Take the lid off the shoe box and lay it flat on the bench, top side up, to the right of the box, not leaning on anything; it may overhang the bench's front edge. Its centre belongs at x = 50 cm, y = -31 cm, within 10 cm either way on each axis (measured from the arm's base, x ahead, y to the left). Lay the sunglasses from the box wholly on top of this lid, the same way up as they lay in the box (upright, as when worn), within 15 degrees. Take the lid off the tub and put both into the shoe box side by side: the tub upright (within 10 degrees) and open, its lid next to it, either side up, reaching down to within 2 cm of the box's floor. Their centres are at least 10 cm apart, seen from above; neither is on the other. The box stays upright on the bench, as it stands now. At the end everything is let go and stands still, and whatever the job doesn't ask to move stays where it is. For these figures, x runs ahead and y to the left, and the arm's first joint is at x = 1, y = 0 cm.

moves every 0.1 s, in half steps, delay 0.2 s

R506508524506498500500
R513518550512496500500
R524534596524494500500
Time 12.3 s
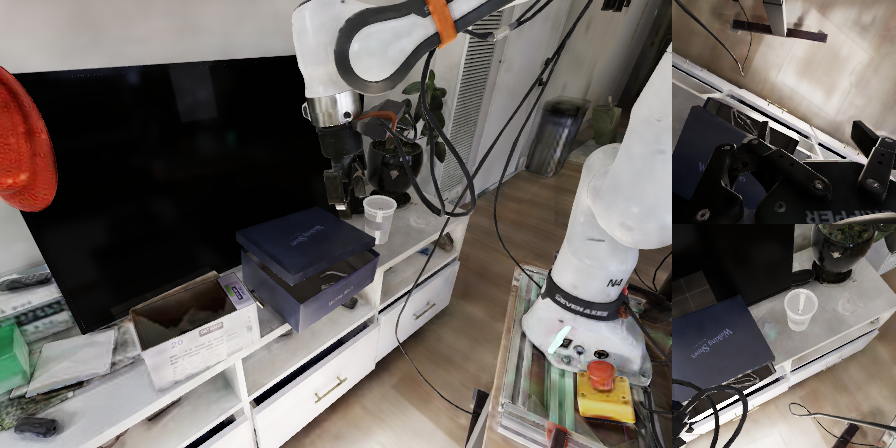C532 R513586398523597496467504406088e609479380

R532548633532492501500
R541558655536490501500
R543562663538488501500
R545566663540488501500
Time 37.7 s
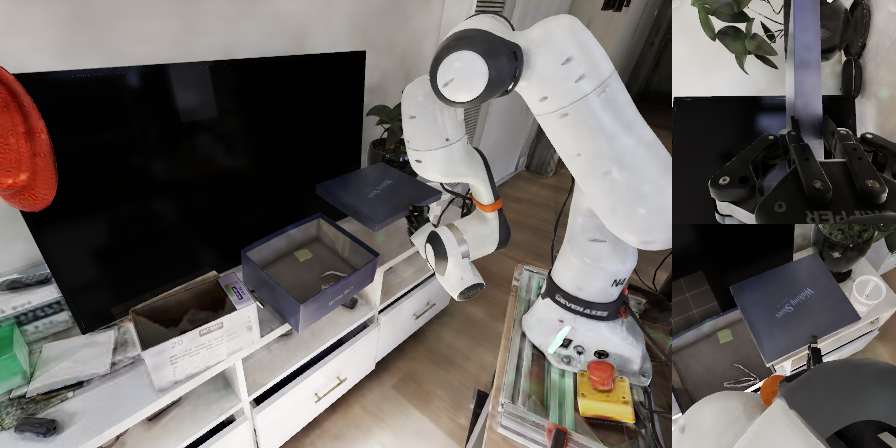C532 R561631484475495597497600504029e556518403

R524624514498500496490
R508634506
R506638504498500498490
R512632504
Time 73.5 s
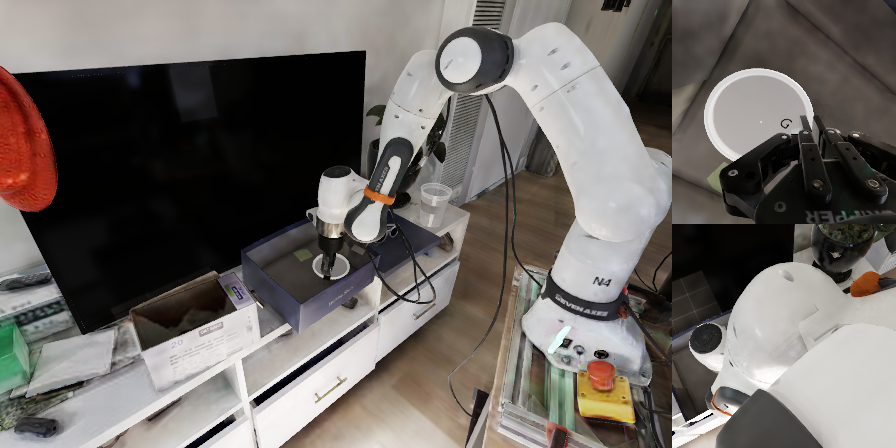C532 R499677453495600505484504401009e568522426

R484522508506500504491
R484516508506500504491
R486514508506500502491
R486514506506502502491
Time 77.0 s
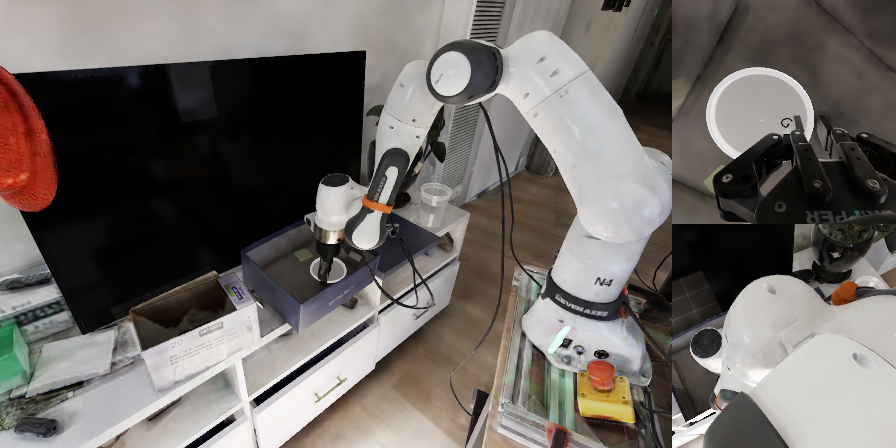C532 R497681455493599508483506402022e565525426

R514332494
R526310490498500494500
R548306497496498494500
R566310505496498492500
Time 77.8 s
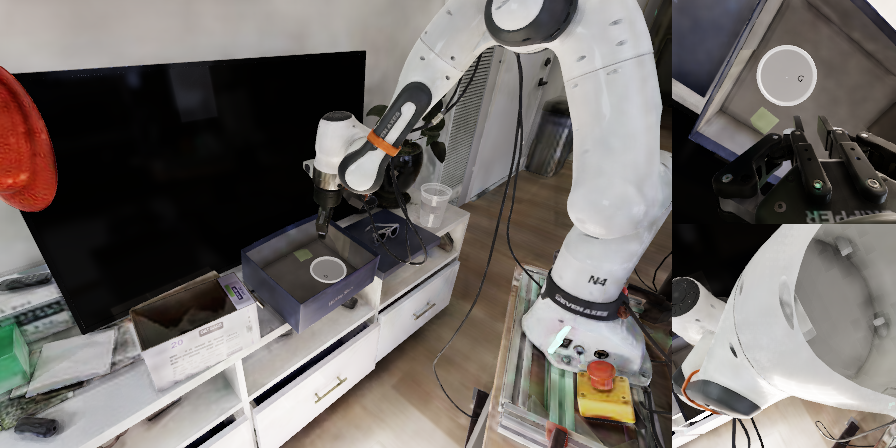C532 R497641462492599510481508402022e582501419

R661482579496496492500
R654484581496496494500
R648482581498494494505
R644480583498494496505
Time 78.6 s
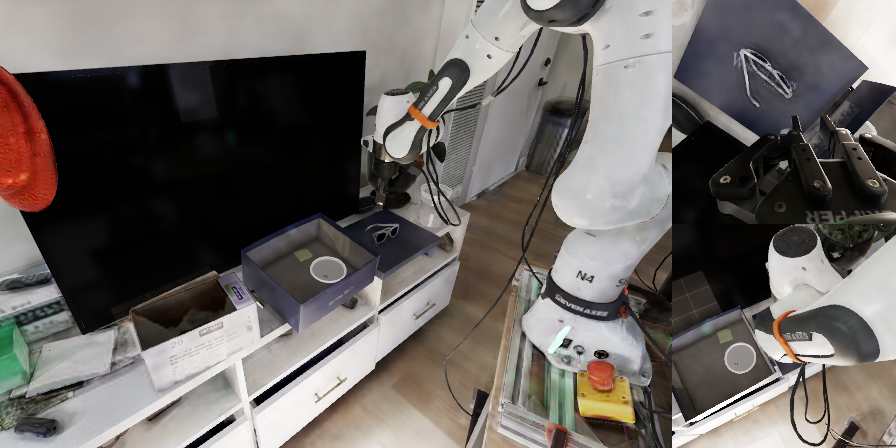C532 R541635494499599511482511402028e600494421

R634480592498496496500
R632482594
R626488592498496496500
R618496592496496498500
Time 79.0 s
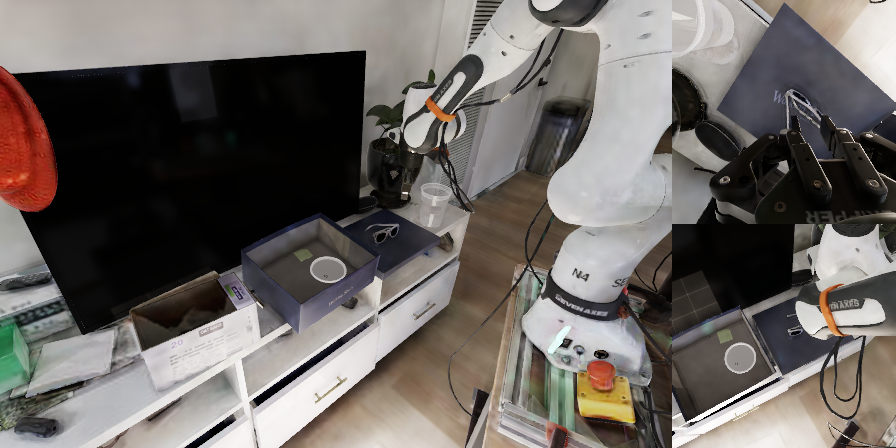C532 R563633510501599513481513403028e607494423

R610508588496496500500
R602518586494494500500
R589526580494494502500
R579530577492494502500
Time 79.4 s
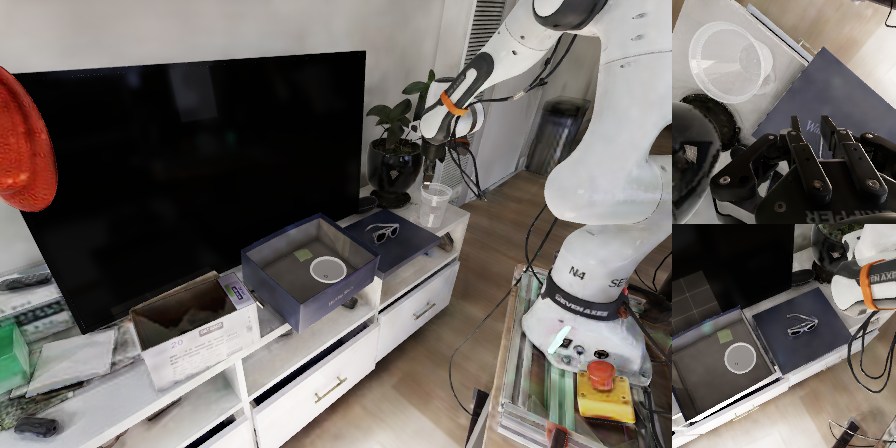C532 R583631524504599515481515403028e612496427

R559528561492496502500
R543524549494496504500
R521516530494496504500
R506508512494496504500
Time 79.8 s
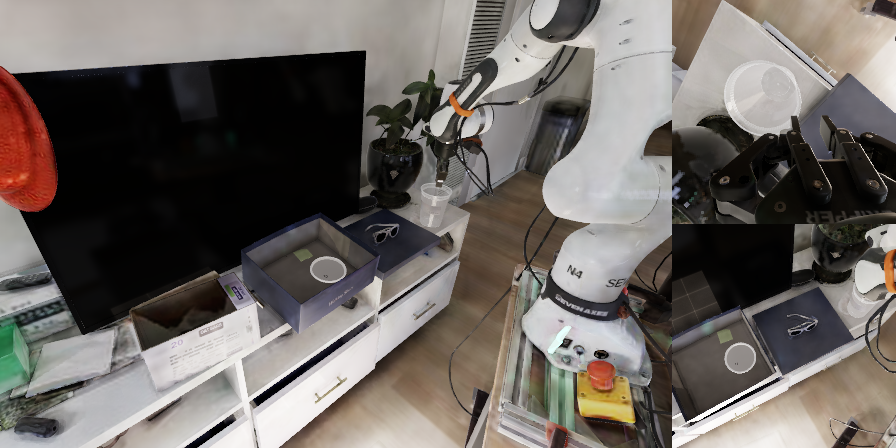C532 R596635535505599515482515403028e616501434

R498502502494496504500
R496498498494496504500
R496496496494496504500
R496498494494496504500
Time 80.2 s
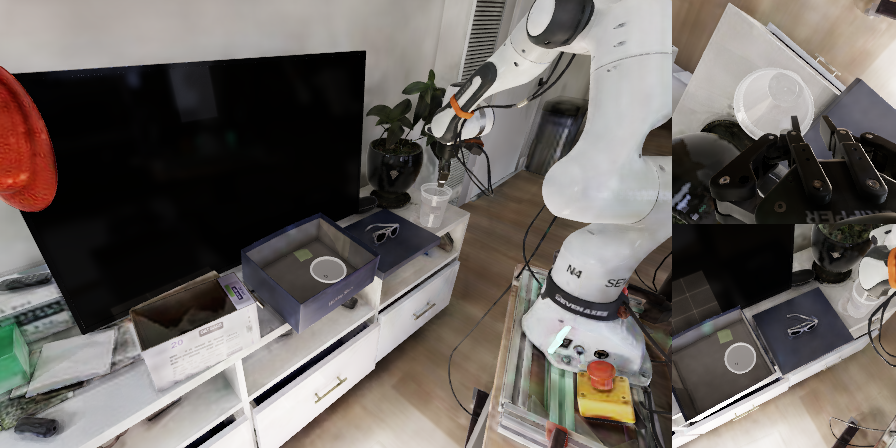C532 R598636538504599515482515403028e617503436

R496498494494496504500
R496498492494496504500
R496498492494496504500
R496498492494496504500
R496498492494496504500
R496498492494496504500
R496498494494496502500
R498498496
hold
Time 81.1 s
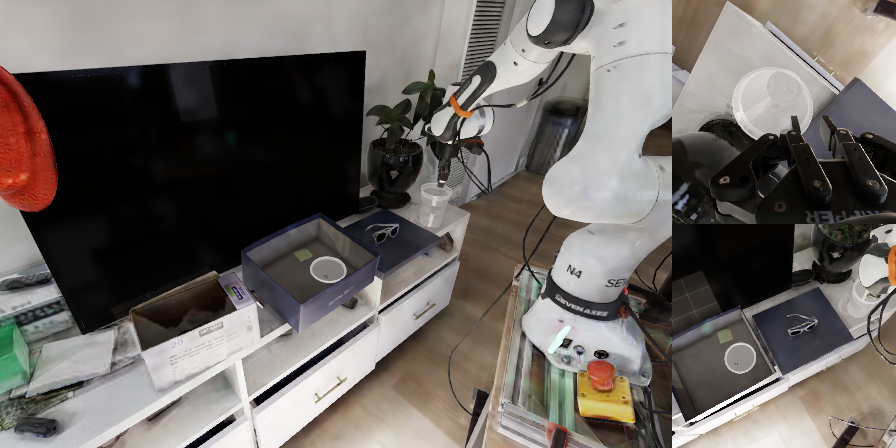C532 R598636538504599513483514402028e617503437

hold
hold
hold
hold
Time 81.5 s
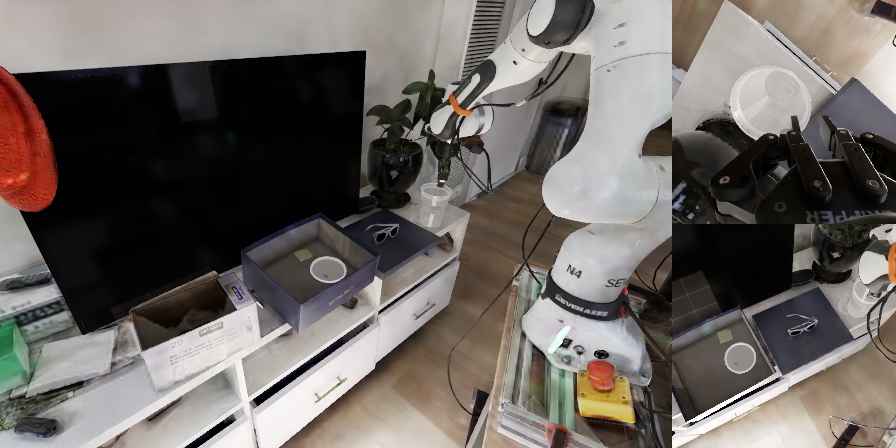C532 R598636538503599512484512402028e617503437

hold
hold
hold
R498518498
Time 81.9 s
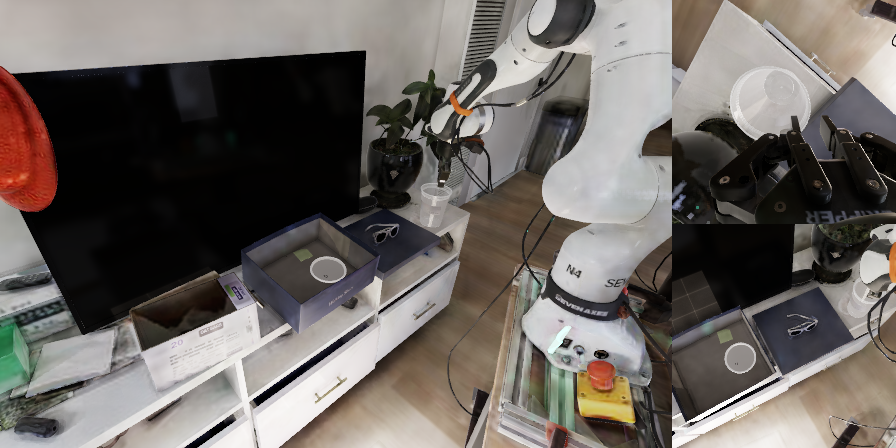C532 R598636538503599512484512402028e618504437

R498538494
R498554494
R498562496
R498560502
R500554508506500500500
R504546514506500498500
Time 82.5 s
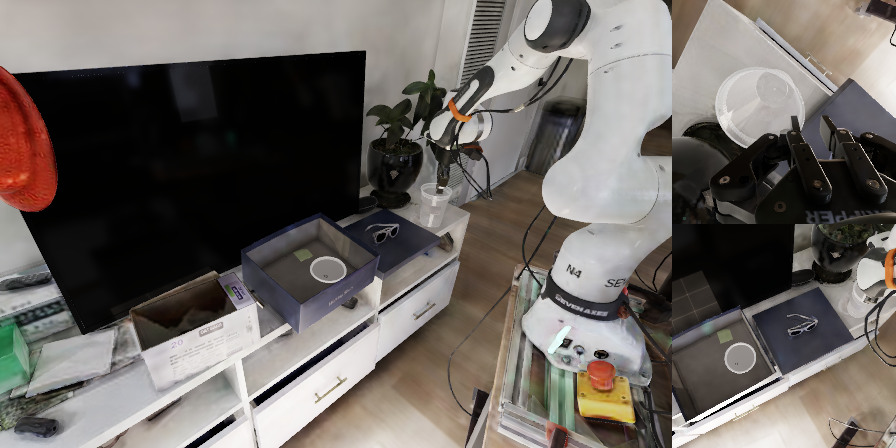C532 R597643536502600509484509402028e618506439

R504542516508500498500
R504528516508500496500
R504516516506500496500
R504508514506500496500
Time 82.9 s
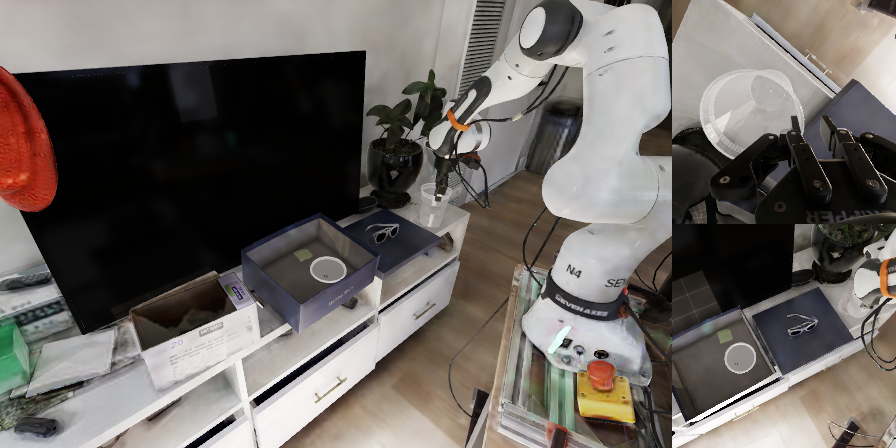C532 R597650535501600509483509402028e618510442

R502502514506500494500
R504500510506498494471
R504502508506498494471
R504502506506500494475
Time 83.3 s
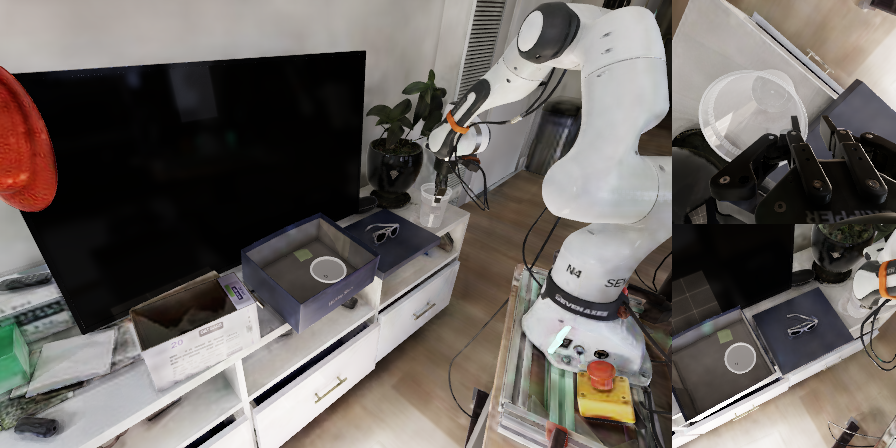C532 R597651536500600510483509402027e618511443

R504502506506500496485
R504502506506500496495
R504502506506500496500
R504502506506500496500
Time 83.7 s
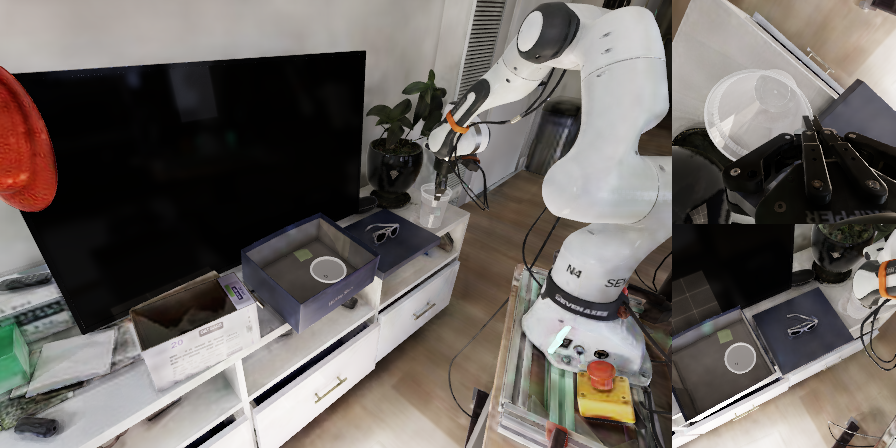C532 R597651536501600510483510402003e618511443

R504502506506500496500
R504504504504500496497
hold
hold
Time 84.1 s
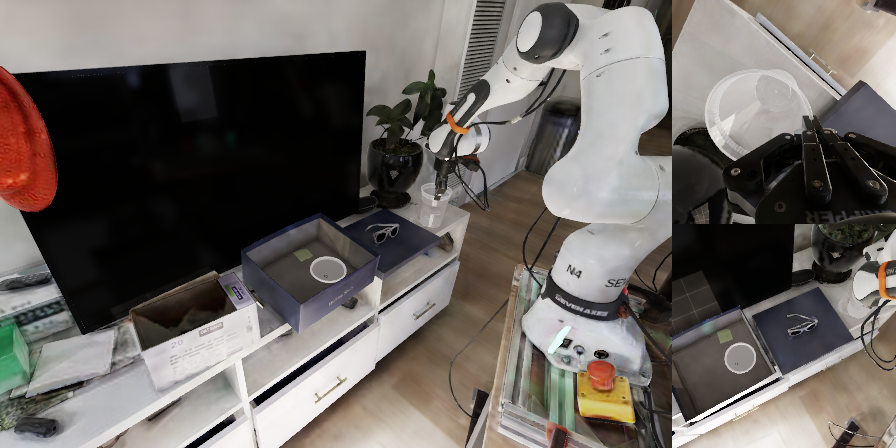C532 R598651537501599511484511402003e618511443

hold
R502480498
R502458496
R502424496
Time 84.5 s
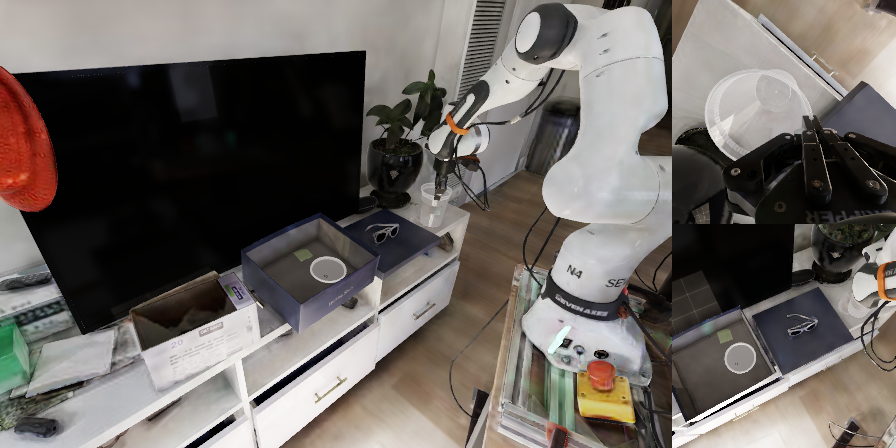C532 R597651538502599512484512402003e617511443

R502392494
R502376488
R500370480
R498392474
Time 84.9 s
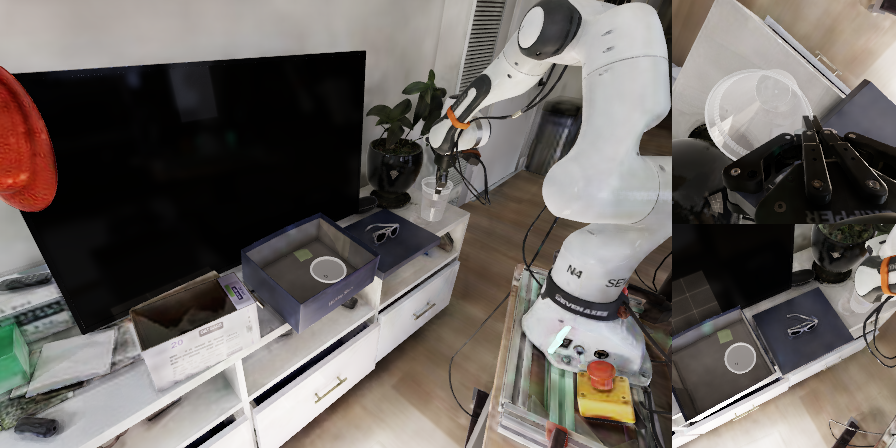C532 R598644540503599514484514402003e617508441

R499414470494500502497
R499448468494498502497
R499472470494498504497
R499486472494498504497
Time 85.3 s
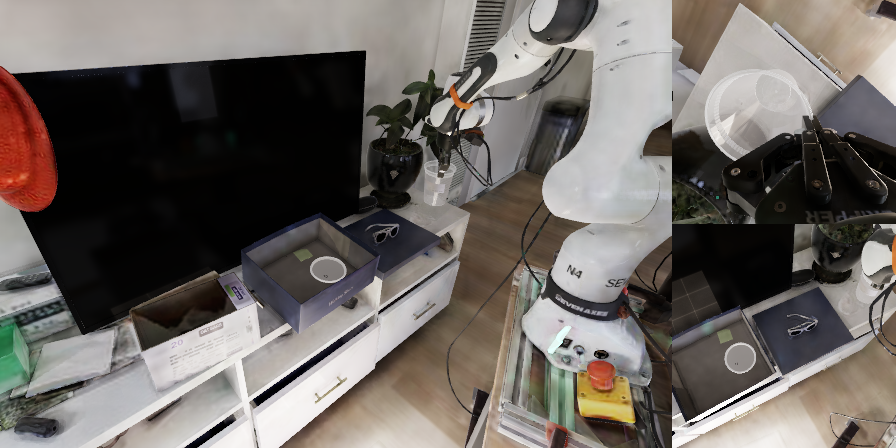C532 R598629541504599515483515403003e617501434

R500490474494498504497
R500488478494498504497
R498486480494498504497
R498486480494498504497
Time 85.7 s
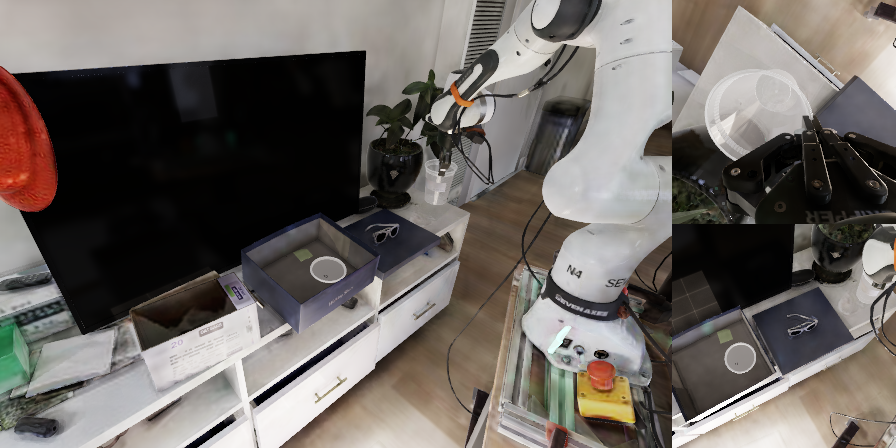C532 R598628540505599514483515403003e617500433

R498486480494498504497
R498486480494498504497
R498486480494498504497
R500486484496498504497
R502488488
R502492492
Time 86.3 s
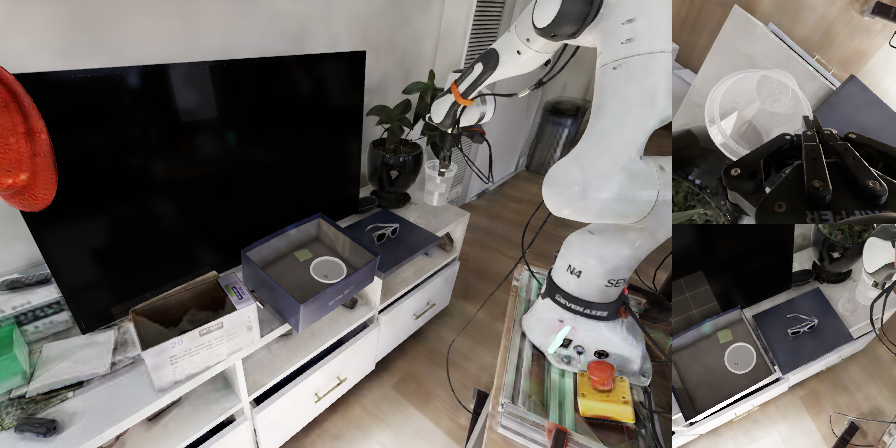C532 R597628539503599513483513402003e617500433

R500496492
R498500494
hold
hold
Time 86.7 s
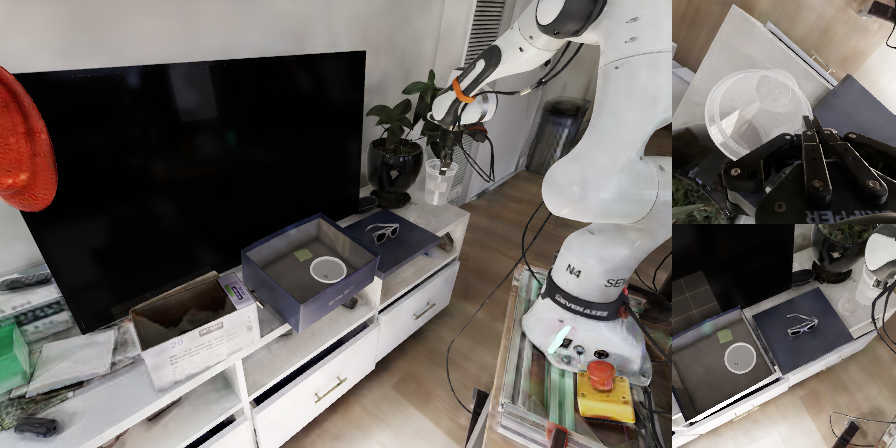C532 R598626537503599512483513402003e618499432

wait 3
R482488484
R463478467
R429458437
R402440412
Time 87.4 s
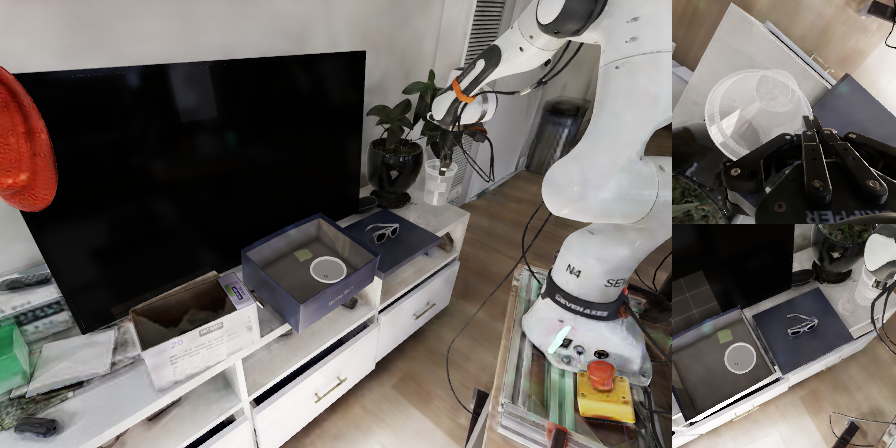C532 R596626536502599512484512402003e617498431

R384430392
R376424380
R376432374502506498497
R380440374502506498497
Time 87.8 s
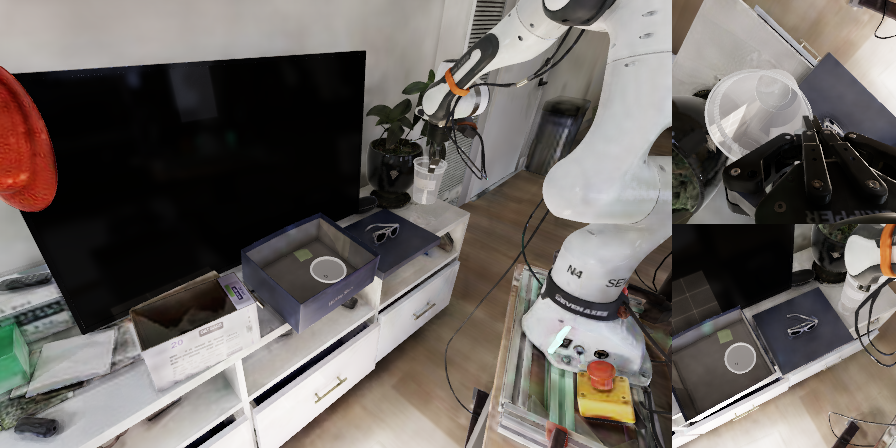C532 R582619526501599512486512402003e614492423

R380456374502506500497
R378468378504506500497
R376482380504506502497
R374490380504508502497
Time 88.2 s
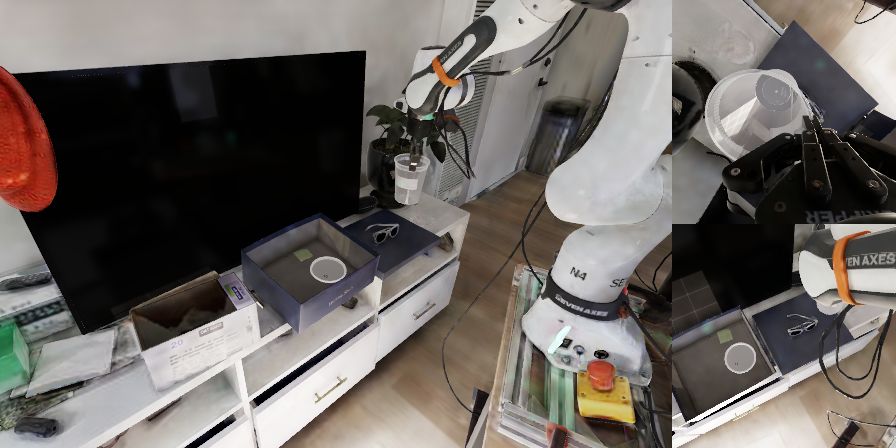C532 R561610507501599512486512402003e609486409

R372496384506508502497
R370496386506506502497
R368496390508506504497
R368496394510504504497
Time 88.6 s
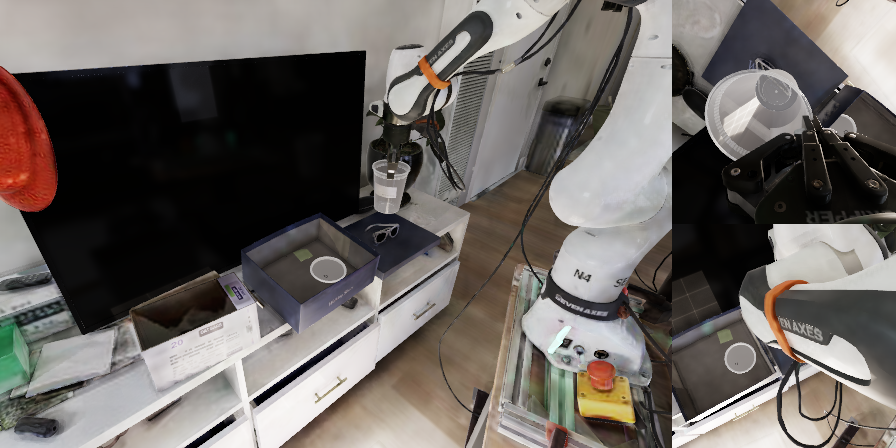C532 R541609487500599512485512402003e606483401

R366496396510504504497
R364496398510504504497
R360498399508506504497
R354500401508506504497
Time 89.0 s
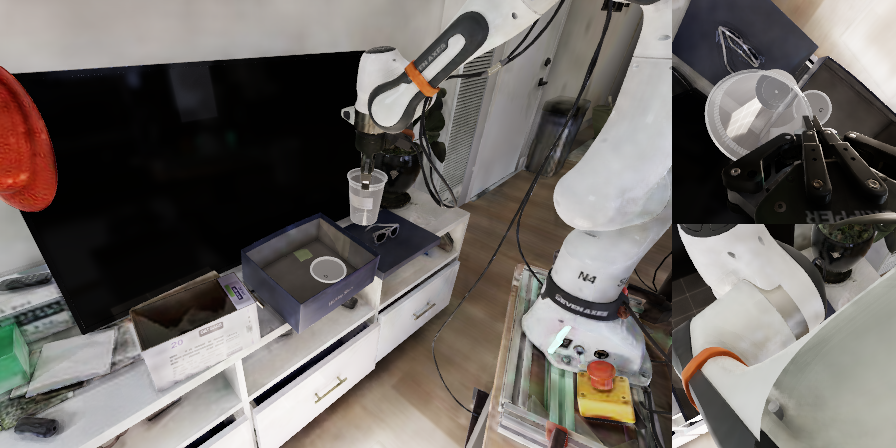C532 R524609471500599513485513402003e603483397

R348502403506506504497
R344504403504504504497
R342508403504504504497
R340512405504506504497
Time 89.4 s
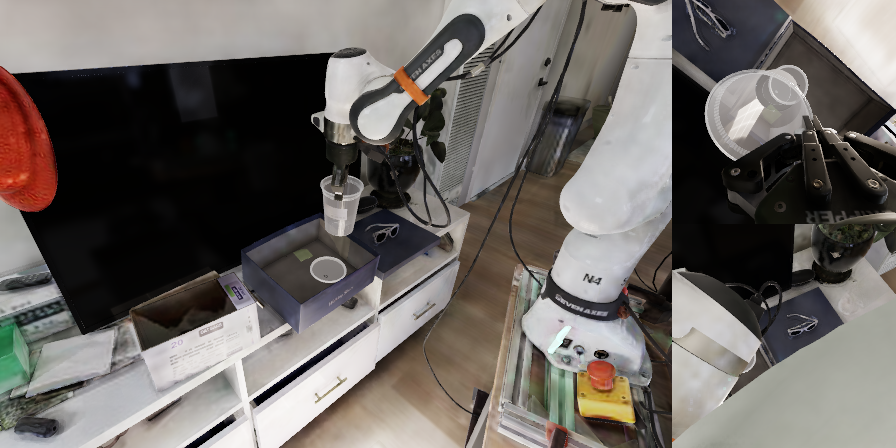C532 R503608450498598517485517403003e598484396

R356542419504506504497
R371572432502506504497
R407606464502506502497
R434626489500506500497
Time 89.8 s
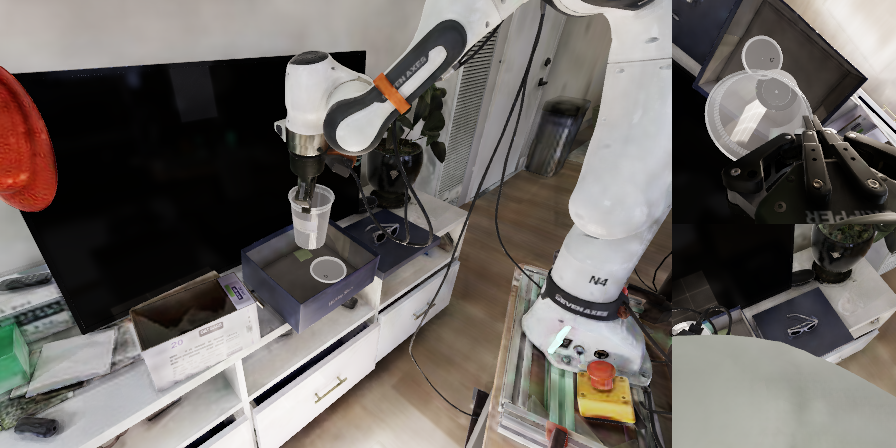C532 R486608435496598519485518403003e591487398

R454636509500506502497
R460636515502506504497
R464630515502504506497
R464622509504504506497
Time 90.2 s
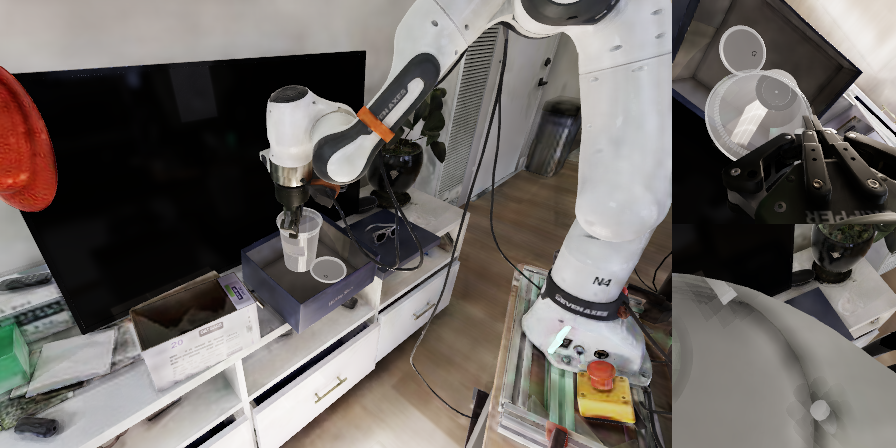C532 R479624428498598518485518403003e579495405

R464598507504504506497
R464578507504504504497
R466560507504502504497
R466550509504502506497
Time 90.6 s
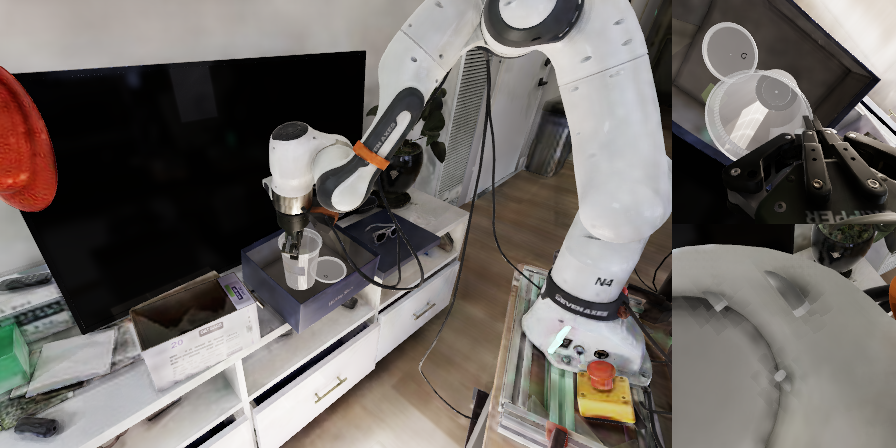C532 R479640429498598518484517403003e572503410

R470546509504502506497
R472546509504502506497
R474538506504502506497
R474530506506502506497
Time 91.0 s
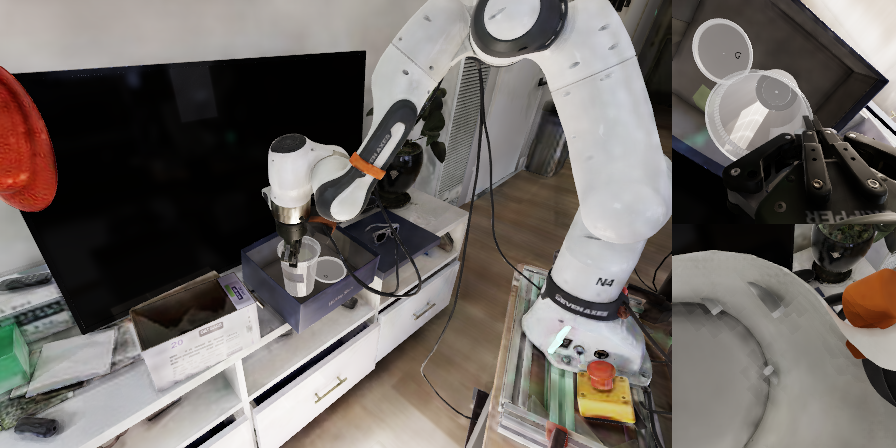C532 R478645429498598517484517403003e570506411

R474522506506502504497
R474518506506502504497
R474516506504502504497
R476518506504502504497
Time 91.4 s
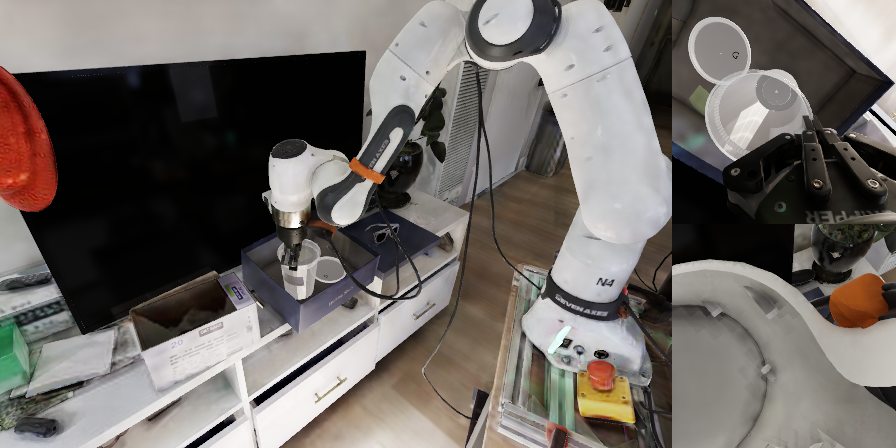C532 R477648429497598517484517403003e568508412

R478518506504502504497
R478518506504502504497
R480518506504502504497
R478518506504502504497
R478518506504502504497
R478518506504502504497
R478518506504502504497
R480518506504502504497
R480518504
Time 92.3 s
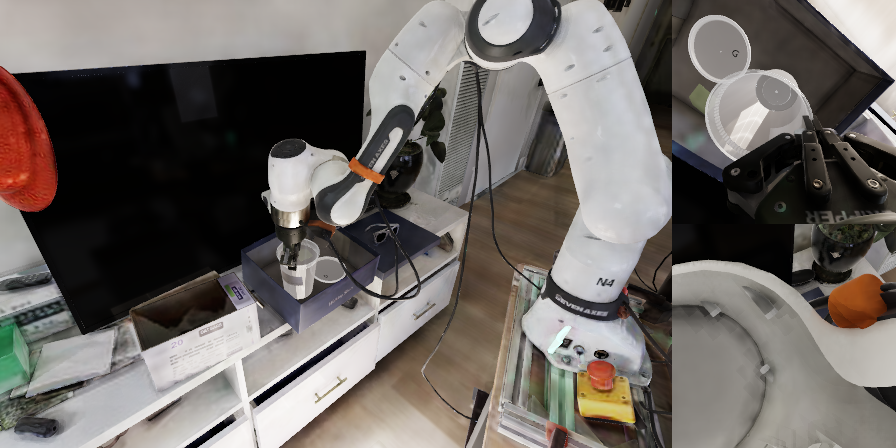C532 R477648429497598517484517403003e568508412

R486514502
R488508502
R490506502
R492506502
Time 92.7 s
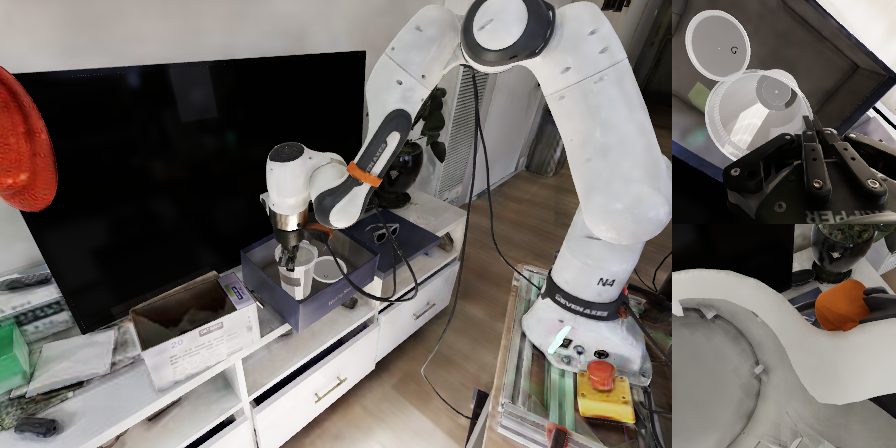C532 R475649430496598518483518403003e567509412

R492508502
R492508502502502502521
R492508502502502502521
R492508502502502502519
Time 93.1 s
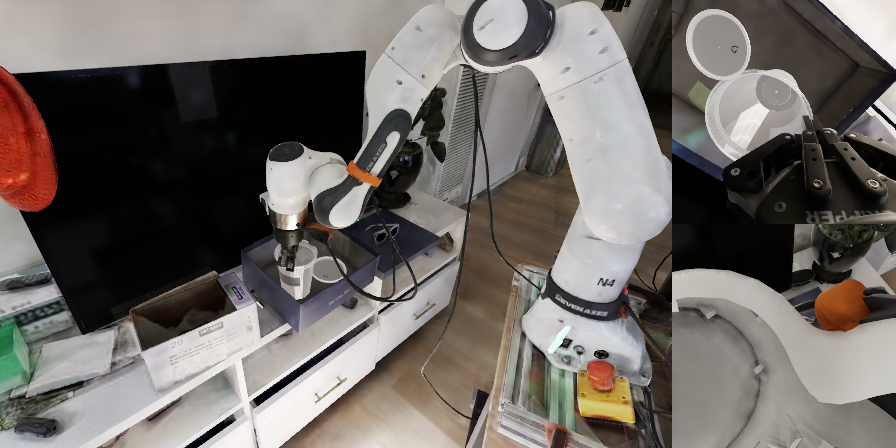C532 R475649430496598518483518403004e567509412

R494506500502500502509
R494506500
R494506500
R494506500
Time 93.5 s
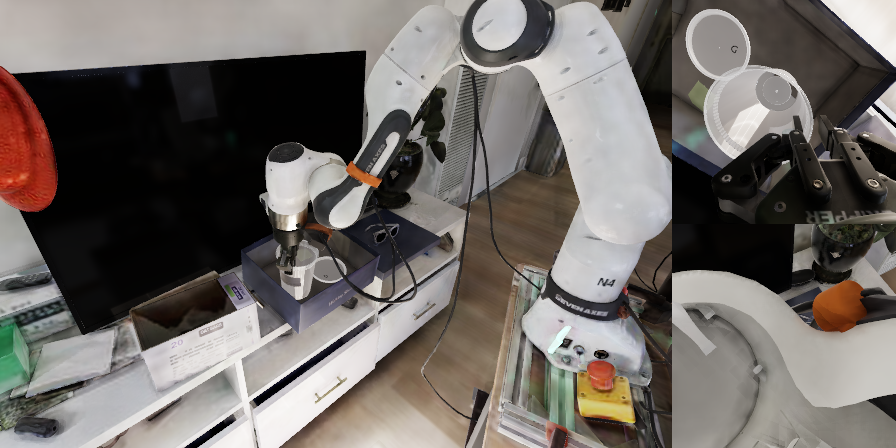C532 R475649430496598519483518403024e567509412

R494506502
R494506502
R496504502
R496504500
R496480496
R498456492
R504424488502502500500
R514398486500506500500
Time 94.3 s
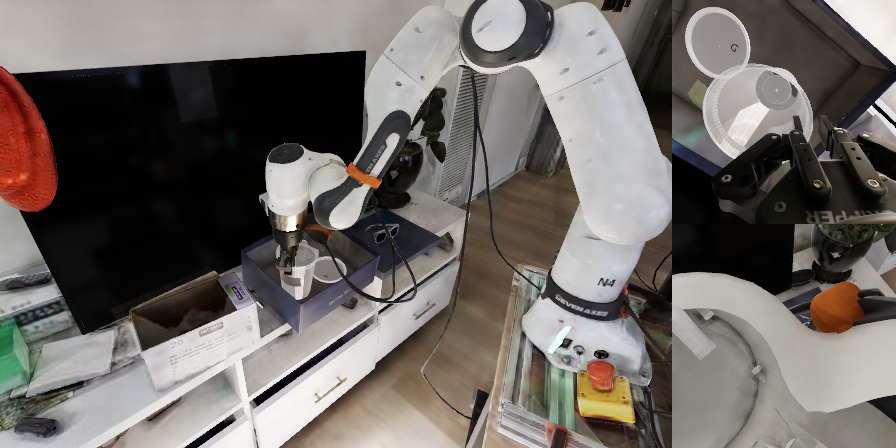C532 R474649430496598519483518403024e567509411

R548374499500516496508
R580360515500524496508
R609356532500532494515
R627356542500538494509
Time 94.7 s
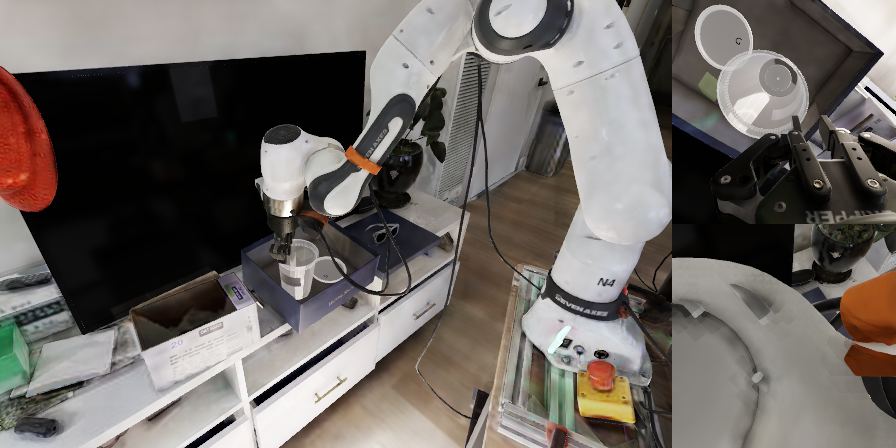C532 R473637429494598520477518404029e571503408

R627372540498536494512
R621388532498532494506
R600416518498524494507
R582438506498518494500
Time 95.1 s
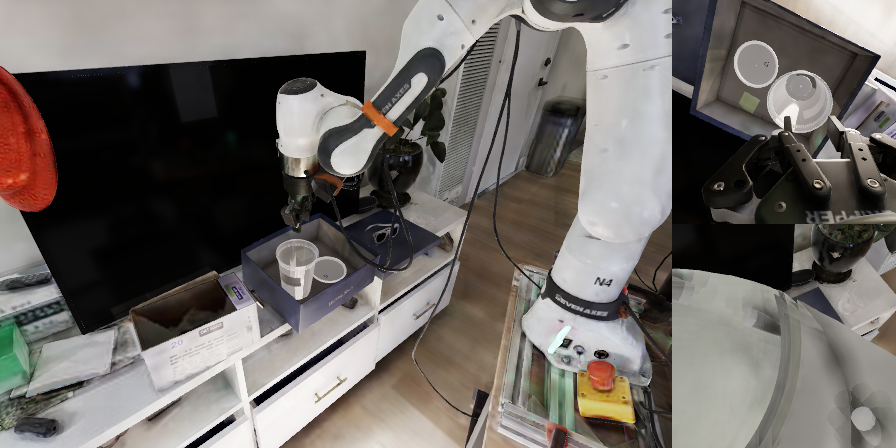C532 R483619436498598521461518410043e583492403

R560466495498510494500
R542484489496504496500
R532496487
R528500489
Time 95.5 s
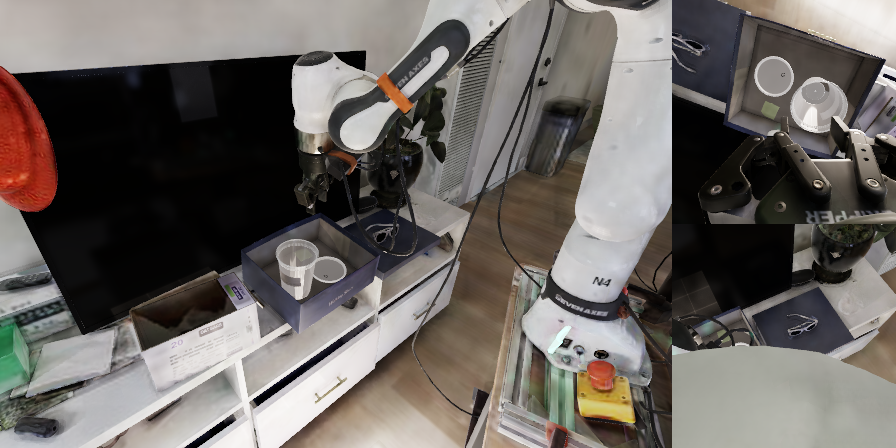C532 R493608440501598521450519415050e592486396

R524500492
R522498492
R520498492
R520498492
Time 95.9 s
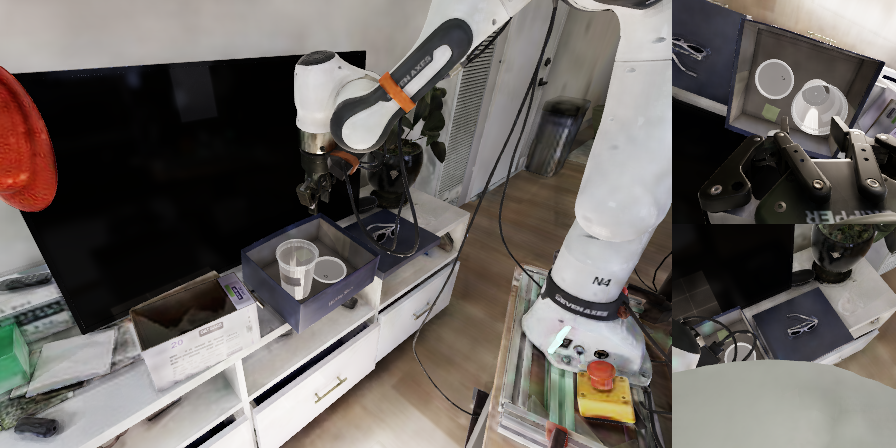C532 R494608440501598521450519416050e593486395

R520498492
R520498492
R520498492
R518496492
R514494494
R510494496
R506496498
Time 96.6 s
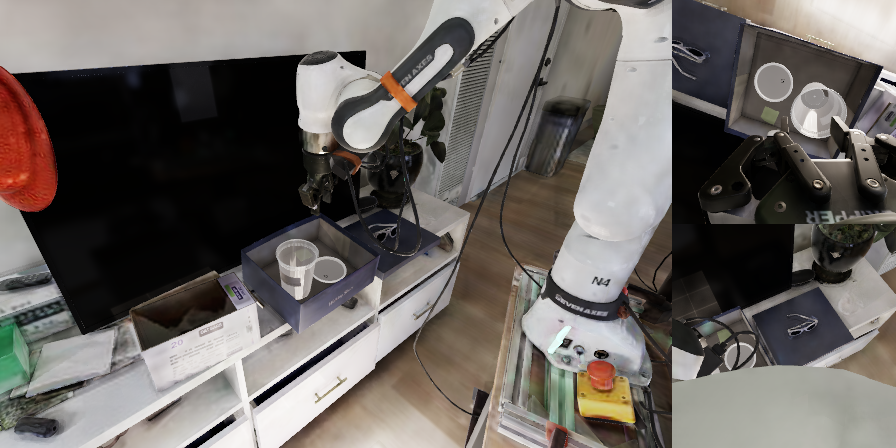C532 R495608439502598520450518415050e593485395

R506498498
hold
hold
hold
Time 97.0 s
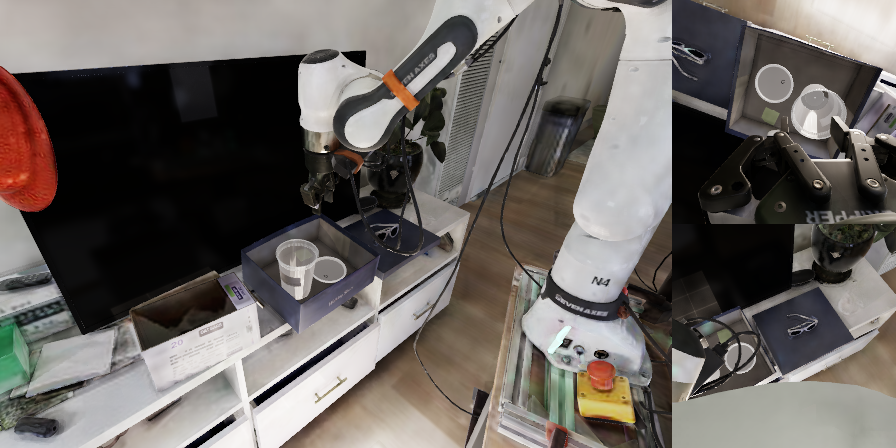C532 R496607439502598520450518415050e594485394

hold
hold
hold
hold
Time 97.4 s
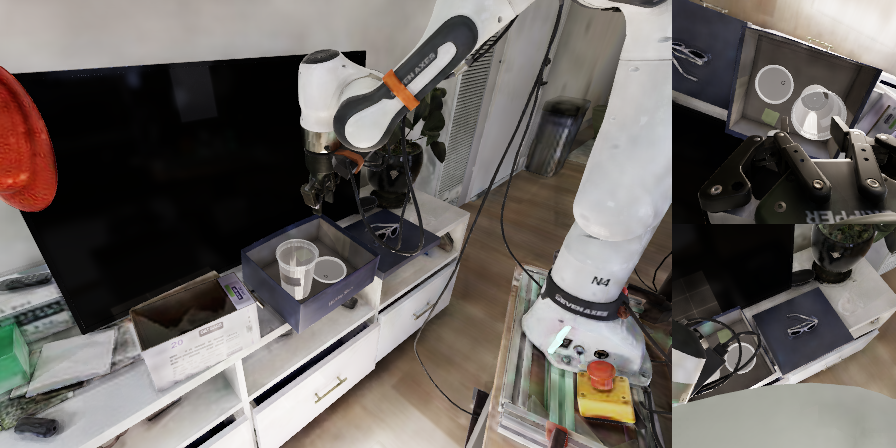C532 R496607439502598520450518415050e594485394

hold
hold
hold
hold
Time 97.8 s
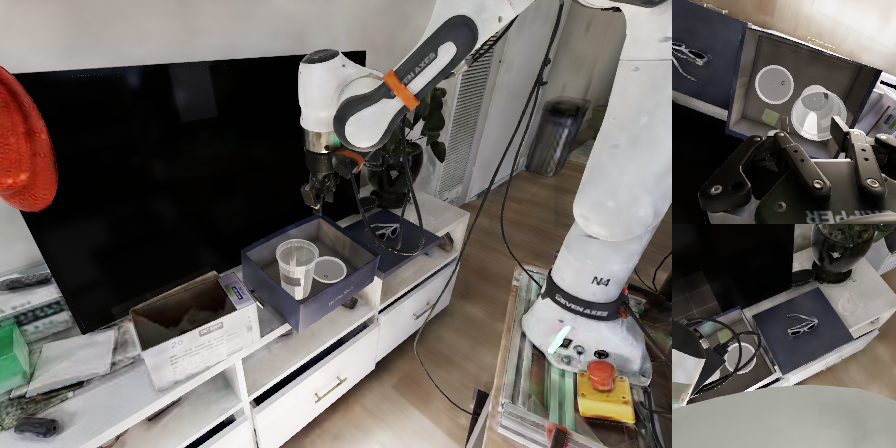C532 R496607439502598519451518415050e594485394

hold
hold
hold
hold
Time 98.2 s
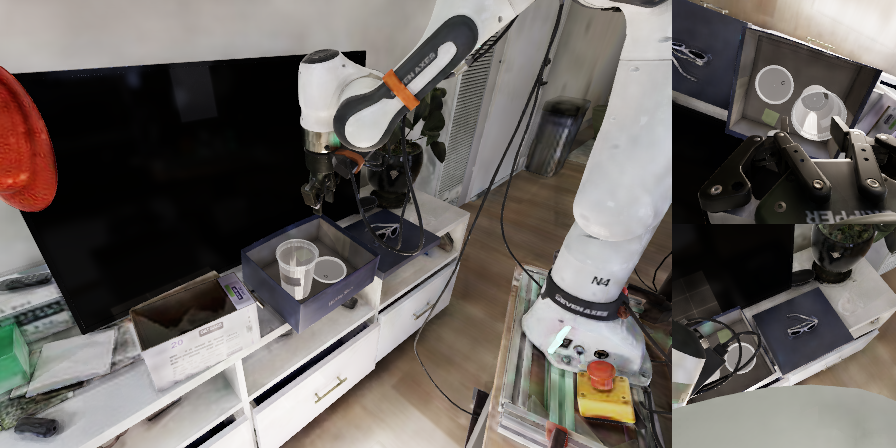C532 R496607439502598519451518415050e594485394

done
